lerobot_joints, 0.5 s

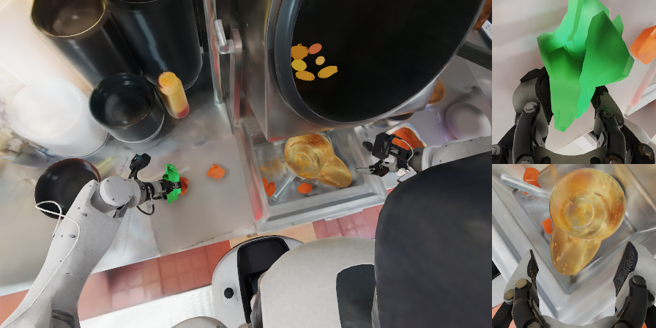R joints -116 56 59 -120 -9 -14 -41, 328 -304 131, 40 59 -70, 82 -57 0, 91. L joints 42 -18 -24 -90 -25 5 -50, 379 317 30, 16 -51 -85, 11 -84 53, 39. Camera 180 163 870, 26 -12 -96, -22 -97 6
{"right_j1.pos": -115.8, "right_j2.pos": 56.4, "right_j3.pos": 59.1, "right_j4.pos": -120.1, "right_j5.pos": -9.1, "right_j6.pos": -13.7, "right_j7.pos": -40.5, "right_grip.pos": 75, "left_j1.pos": 42.1, "left_j2.pos": -18.2, "left_j3.pos": -24.0, "left_j4.pos": -90.5, "left_j5.pos": -25.0, "left_j6.pos": 4.6, "left_j7.pos": -49.9, "left_grip.pos": 32}

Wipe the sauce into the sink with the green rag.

{"right_j1.pos": -115.8, "right_j2.pos": 56.4, "right_j3.pos": 59.1, "right_j4.pos": -120.1, "right_j5.pos": -9.1, "right_j6.pos": -13.7, "right_j7.pos": -40.5, "right_grip.pos": 76, "left_j1.pos": 43.0, "left_j2.pos": -26.5, "left_j3.pos": -27.4, "left_j4.pos": -95.1, "left_j5.pos": -19.8, "left_j6.pos": 14.0, "left_j7.pos": -50.1, "left_grip.pos": 28}
